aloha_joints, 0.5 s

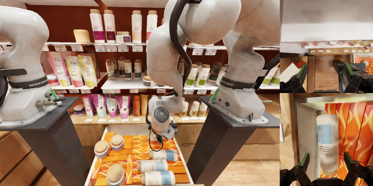R joints 109 73 -17 -118 -74 173 -96, 59 -148 262, 43 -11 -90, -90 -12 -42, 87. L joints 27 -86 32 -157 15 97 39, 137 683 956, 49 -1 -87, 1 -100 2, 91. Camera -427 -3 851, 89 -3 -46, -2 -100 1
[0.465, -1.506, 0.564, -2.740, 0.265, 1.694, 0.673, 1.00, 1.903, 1.269, -0.304, -2.067, -1.300, 3.016, -1.682, 0.95]

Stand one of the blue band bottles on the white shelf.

[0.465, -1.506, 0.564, -2.740, 0.265, 1.694, 0.673, 1.00, 1.879, 1.369, -0.305, -1.961, -1.308, 3.036, -1.678, 0.95]
